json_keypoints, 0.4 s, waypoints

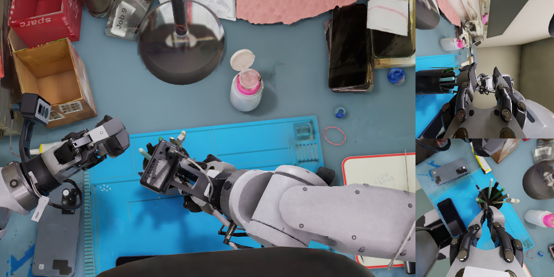R 329 39 155, 32 59 -74, 89 -46 2, 3. L 396 131 219, 50 -86 3, -4 1 100, 32. Camera 189 1 1022, 23 -1 -97, -4 -100 0
{"right": {"points": [291.0, -31.7, 244.0, 319.2, 44.1, 154.7, 339.8, 33.5, 155.1]}, "left": {"points": [335.2, 234.8, 214.9, 394.7, 131.5, 244.5, 396.8, 131.0, 192.5]}}

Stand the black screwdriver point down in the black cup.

{"right": {"points": [290.4, -101.3, 264.6, 329.4, -1.1, 210.3, 345.5, -12.0, 205.6]}, "left": {"points": [335.2, 234.8, 214.7, 394.6, 131.6, 245.1, 396.8, 130.9, 191.9]}}
